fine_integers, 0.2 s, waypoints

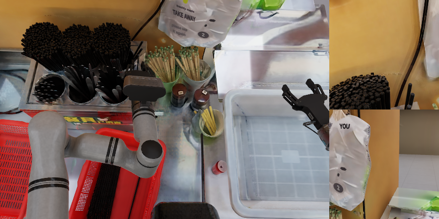R 424 -338 338, 93 22 -29, 23 -97 1, 66. L 517 119 299, 92 15 -35, 2 -94 -34, 25. Camera 122 37 975, 35 0 -94, 0 -100 0
42425,-33796,33828,-24015,-2990,-17927,6560,51736,11890,29939,-23532,2458,-15760,2540

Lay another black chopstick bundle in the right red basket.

42426,-33796,33828,-24015,-2990,-17927,6560,53251,12086,29564,-23498,2466,-15776,2548
